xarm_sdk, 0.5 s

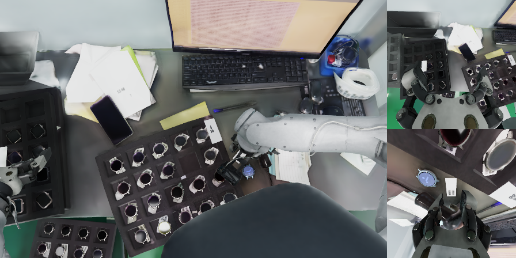R 343 -195 28, 0 0 -100, 86 50 0, 40. L 463 346 323, 79 -22 -57, -26 -96 0, 121. Camera 188 28 1002, 27 -10 -96, -33 -94 0
right.set_servo_cartesian([342.8, -194.8, 27.9, 179.7, 0.1, 120.1])
right.set_gripper_position(278)
left.set_servo_cartesian([463.2, 345.6, 322.8, 179.9, -55.2, -15.2])
left.set_gripper_position(850)

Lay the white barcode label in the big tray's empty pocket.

right.set_servo_cartesian([341.6, -195.9, 16.6, 180.0, 0.0, 120.1])
right.set_gripper_position(270)
